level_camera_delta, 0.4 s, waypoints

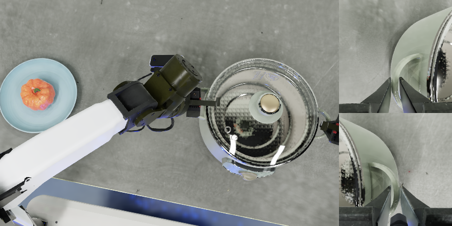R 339 678 137, -28 87 41, 91 38 -18, 11. L 46 677 192, 41 88 25, 91 -38 -16, 10. Camera 791, 0 97 24, 100 0 0

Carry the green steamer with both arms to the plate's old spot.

R500500500500500500518 L500502502501500501519
